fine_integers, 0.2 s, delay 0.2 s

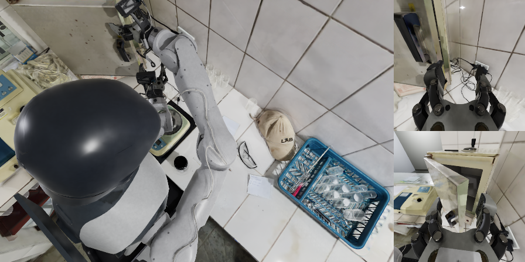R 383 360 495, -10 99 0, 99 10 0, 84. L 401 283 300, 62 75 23, 77 -64 0, 70. Camera 123 -211 1016, 24 22 -94, 67 -74 0
38319,35950,49465,-11343,-12539,-11325,8393,40144,28345,29961,-14708,-6883,-18537,7000

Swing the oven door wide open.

36690,38311,49438,-11315,-12597,-11328,8236,40149,28332,29978,-14728,-6880,-18526,7012
